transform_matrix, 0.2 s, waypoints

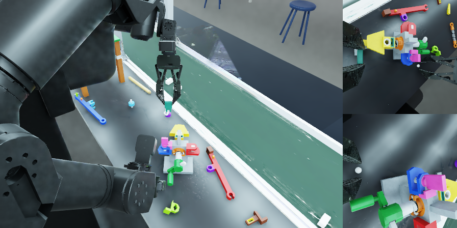R 40 -186 17, 42 41 -81, 71 -71 0, 27. L 211 -15 158, -29 -40 -87, -79 61 -1, 26. Camera -169 -601 717, 42 62 -66, 83 -56 0
right matrix: 0.572 0.706 0.416 0.040 0.574 -0.708 0.412 -0.186 0.585 0.004 -0.811 0.017; gripper: 0.027
left matrix: -0.534 -0.795 -0.288 0.211 -0.689 0.606 -0.397 -0.015 0.490 -0.014 -0.871 0.158; gripper: 0.026

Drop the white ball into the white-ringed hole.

right matrix: 0.571 0.705 0.420 0.042 0.572 -0.709 0.413 -0.184 0.589 0.004 -0.808 0.016
left matrix: -0.534 -0.795 -0.288 0.211 -0.689 0.607 -0.397 -0.015 0.490 -0.014 -0.871 0.158; gripper: 0.000
